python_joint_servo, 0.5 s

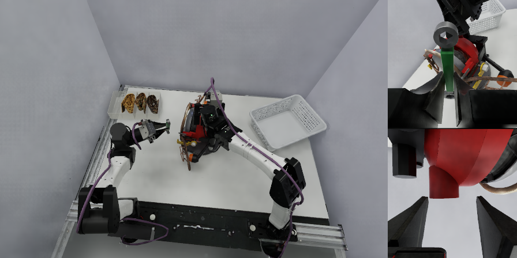R joints 47 107 93 -13 34 17, 429 24 242, 91 16 -38, -16 99 2, 69. L joints 6 70 33 45 67 12, 328 190 262, 49 -87 5, -81 -48 -33, 15. Camera -130 46 985, 53 3 -84, 9 -100 2
right.servo_j([0.816, 1.874, 1.623, -0.218, 0.588, 0.299])
right.gripper.move(0.069)
left.servo_j([0.108, 1.214, 0.577, 0.783, 1.166, 0.208])
left.gripper.move(0.015)

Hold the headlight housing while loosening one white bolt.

right.servo_j([0.874, 2.082, 1.937, -0.587, 0.981, 0.652])
left.servo_j([0.109, 1.216, 0.575, 0.799, 1.139, 0.198])
left.gripper.move(0.000)
